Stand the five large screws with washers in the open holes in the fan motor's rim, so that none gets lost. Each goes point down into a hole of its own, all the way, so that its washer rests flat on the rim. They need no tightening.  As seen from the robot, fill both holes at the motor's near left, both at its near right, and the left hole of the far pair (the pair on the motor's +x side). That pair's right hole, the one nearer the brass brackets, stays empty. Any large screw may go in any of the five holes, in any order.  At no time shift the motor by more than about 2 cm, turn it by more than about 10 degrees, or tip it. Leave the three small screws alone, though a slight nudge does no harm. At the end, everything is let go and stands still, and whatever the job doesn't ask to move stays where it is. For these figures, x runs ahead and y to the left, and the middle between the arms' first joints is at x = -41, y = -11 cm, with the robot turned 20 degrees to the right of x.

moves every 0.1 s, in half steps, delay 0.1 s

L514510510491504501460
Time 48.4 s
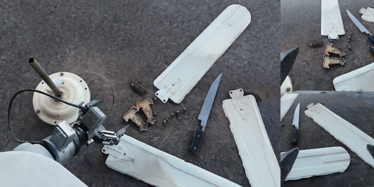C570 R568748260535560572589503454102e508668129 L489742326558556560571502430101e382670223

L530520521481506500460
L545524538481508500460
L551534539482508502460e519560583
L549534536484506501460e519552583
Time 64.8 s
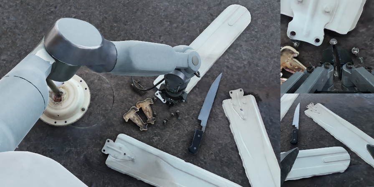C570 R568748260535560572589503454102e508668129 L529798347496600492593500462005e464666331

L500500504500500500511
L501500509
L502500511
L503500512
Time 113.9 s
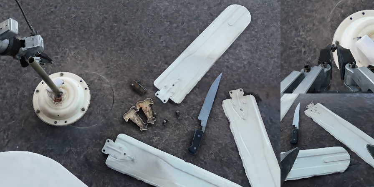C570 R568748260535560572589503454102e508668129 L431767373551585512521500402009e373631314

L456526478496466483492
L467524478501466483492
L474524478505466485492
L483522473508468486492
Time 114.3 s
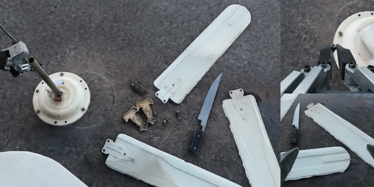C570 R568748260535560572589503454102e508668129 L423771372557577526545497411009e372631313

L490522473510468486492
L494520475511470488492e489528476
L497520476510474489492e489532471
L498514482507482493492
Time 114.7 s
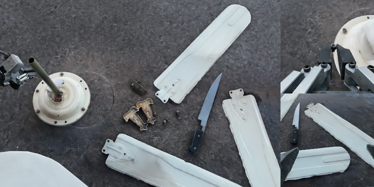C570 R568748260535560572589503454102e508668129 L421774369557570544562499422009e371635310

L497512488505490497491
L500510493
L500512493
L498510497
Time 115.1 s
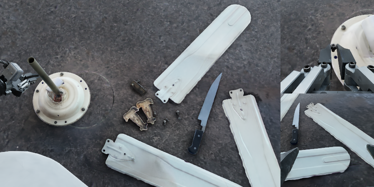C570 R568748260535560572589503454102e508668129 L421776366555566551568500427009e370639307

L501510497
L503510498e494516483
L503510498e493516481
L498506501
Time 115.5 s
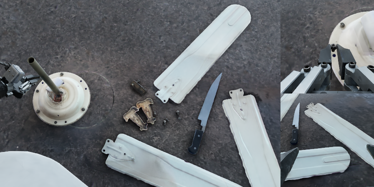C570 R568748260535560572589503454102e508668129 L421778366555566551568500427009e370641306

hold
hold
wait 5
L501504494
L501508490
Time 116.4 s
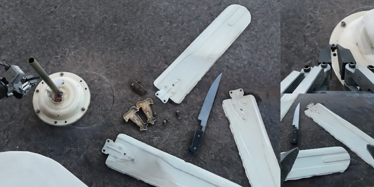C570 R568748260535560572589503454102e508668129 L421779366555566552569500427009e369643304

L499508491
L495508496
L496510500
L498510501e495516482
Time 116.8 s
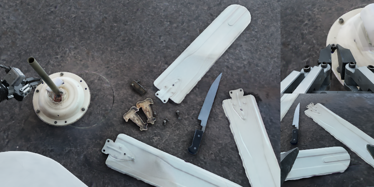C570 R568748260535560572589503454102e508668129 L421781364555566552569500427009e369644303

L501508502e495514482
L498504504
hold
L501502502
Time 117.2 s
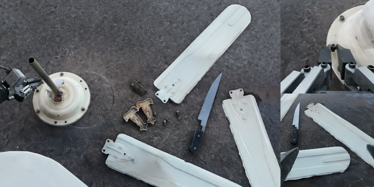C570 R568748260535560572589503454102e508668129 L421782364555566552569500427009e369646301

L503504501
L504502502
L505502504e495510484
L504502502e495512482
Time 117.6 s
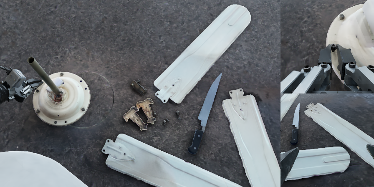C570 R568748260535560572589503454102e508668129 L421783364555566552568500427009e369647301

L498502501
hold
L500504500
hold
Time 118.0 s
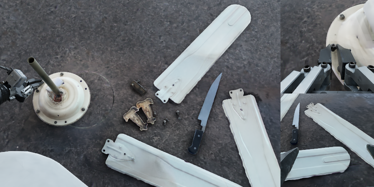C570 R568748260535560572589503454102e508668129 L421783365555566552569500427009e368648298

L500504500
L500506500
L500508500e498514482
L500506500e496512483
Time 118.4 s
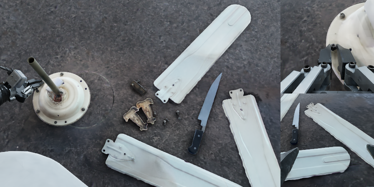C570 R568748260535560572589503454102e508668129 L422784365555566552568500427009e368649298

L500500500
hold
hold
hold
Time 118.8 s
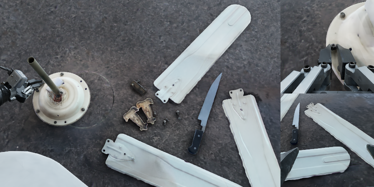C570 R568748260535560572589503454102e508668129 L422784365555566552569500427009e368650296

L500500500500500500514
L500500500500500500508
L500492500500500500505
L500486500
L497478499
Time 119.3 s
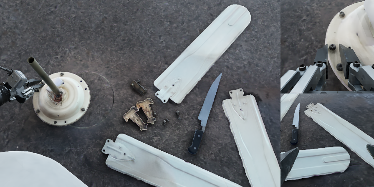C570 R568748260535560572589503454102e508668129 L421784364555566551569500427017e368649296

L497472499
L487468480497498502500e486458500
L480468461493494504500e483444504
L492474439492492505500
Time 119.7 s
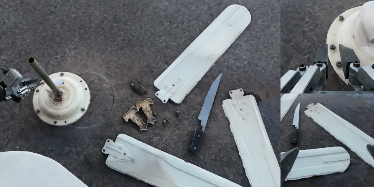C570 R568748260535560572589503454102e508668129 L419779362553567552570500428017e366643298

L509480428490494504500
L518482424491496501500
L532488435490494504500
L551492442489494505500
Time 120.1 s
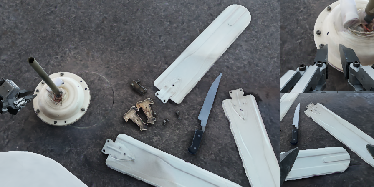C570 R568748260535560572589503454102e508668129 L418775351548571551573499432017e365633301

L566490447489494502500e498492497
L541494467493498500500e494500490
L546494476494496499500
L557498478493494504500
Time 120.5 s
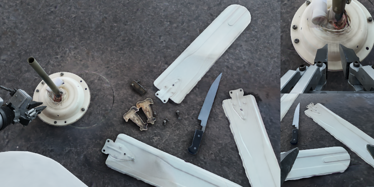C570 R568748260535560572589503454102e508668129 L427774340543577547576497435017e365631301

L581496470489492502500
L558492487494496499500
L557494492494496499500
L560500490490492504500
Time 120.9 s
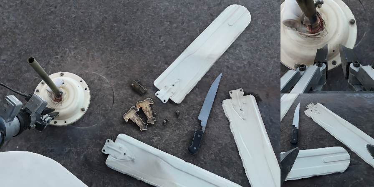C570 R568748260535560572589503454102e508668129 L438775335539581544579496438017e364635299

L584496487489492502500
L559494496494496499500
L558494499493494500500
L562504494487492506500
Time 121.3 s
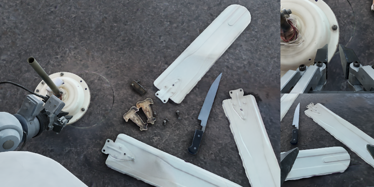C570 R568748260535560572589503454102e508668129 L449776332534585540581495442017e365642296

L588498496488492503500
L559496503496494500500
L559496503493494500500
L562504496487492506500
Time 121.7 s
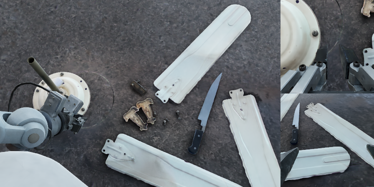C570 R568748260535560572589503454102e508668129 L460777330528590534584493447017e368654292

L583500504489492505500e545590478
L558498506494494502500e532558487
L555500508491492501500
L560508505488492507500
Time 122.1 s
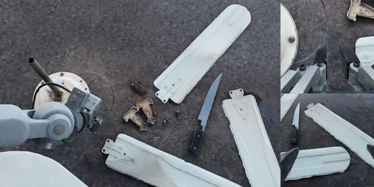C570 R568748260535560572589503454102e508668129 L472778329523594527587493452017e375668289

L583506507487490506500
L553504509492494503500e549536528
L550504511492494503500e549526540
L555512508488492510500
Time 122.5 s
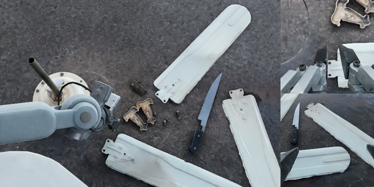C570 R568748260535560572589503454102e508668129 L483779328519596521590492456017e385678290

L579510509485490507500
L579510512484488508500e598542542
L573514515481486512500e601528554
L558508520489490509500
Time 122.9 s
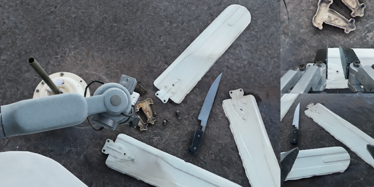C570 R568748260535560572589503454102e508668129 L497782328509599508593494465017e403688297

L553510516486488509500
L555516508481484512500e594508544
L562514515483482511500e599498551
L550512523485484514500
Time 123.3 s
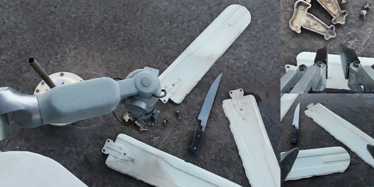C570 R568748260535560572589503454102e508668129 L509785328502600496597497474017e422692304

L540514515487482513500
L537514514489482509500e568486533
L529512512494480506500e547480537
L526510519499482506500
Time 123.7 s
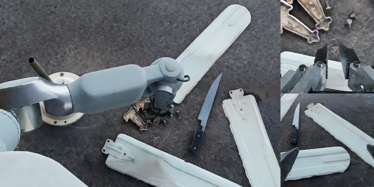C570 R568748260535560572589503454102e508668129 L517788330496599486599503486017e437691309

L526510507500482500500
L523510507505482497500
L511506507503488498500e499488517
L511508498503492498500e497486521
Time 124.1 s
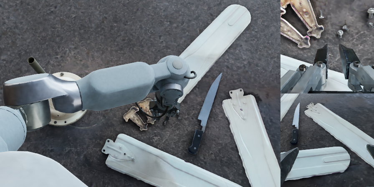C570 R568748260535560572589503454102e508668129 L521789332497599487600503498017e441690311

L507506515510492496500
L508504509505494497500
L507504503503496498500
L508508505
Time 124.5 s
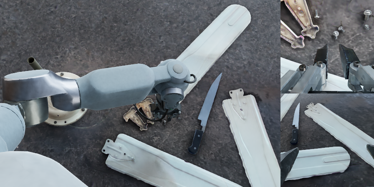C570 R568748260535560572589503454102e508668129 L523791332499599490600501503017e440689313

L507510500e504492510
L507510500e506490513
L503504508
L501500509
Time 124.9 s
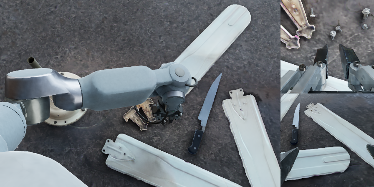C570 R568748260535560572589503454102e508668129 L524793331500600490600500503017e442688314

L502498506
L502498506
L500500504
hold
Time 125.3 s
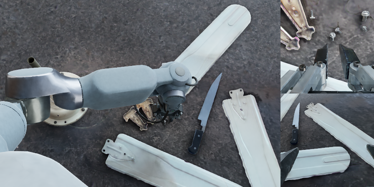C570 R568748260535560572589503454102e508668129 L524792332500600491600500504017e442688314

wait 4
L498506501502502499500
L498512501502506499500
L496512500500506500500
L497512499
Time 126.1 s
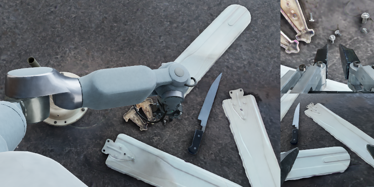C570 R568748260535560572589503454102e508668129 L524793332501600491600499502017e442688314

L500510500
L502510499
L503510498
L503510498e506494506
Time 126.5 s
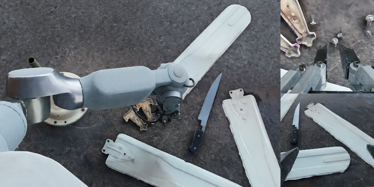C570 R568748260535560572589503454102e508668129 L523796333500600491600500502017e442688314

L503508498e505494508
L502506499
L500506500
hold
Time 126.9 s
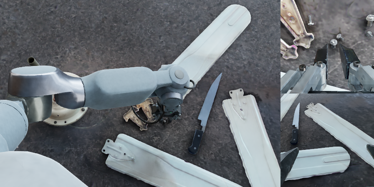C570 R568748260535560572589503454102e508668129 L524797332501600491600500501017e443687315

hold
L503500498
L503500498
hold
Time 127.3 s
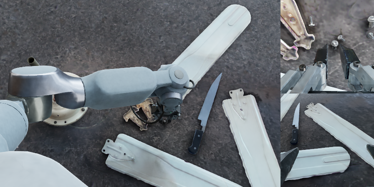C570 R568748260535560572589503454102e508668129 L524798333500600491600500502017e443687315

hold
hold
hold
L500500500500500500483
L500498500500500500483
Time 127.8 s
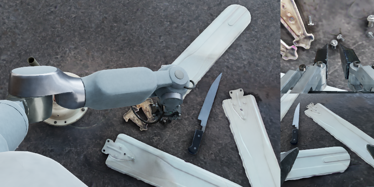C570 R568748260535560572589503454102e508668129 L524798333500600491600500501013e443687315

L500498500500500500491
hold
hold
hold
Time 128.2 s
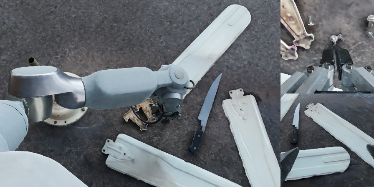C570 R568748260535560572589503454102e508668129 L524798332500600491600500501004e443687315

L501498497
L500498493
L499500491
L498502489
L495504489
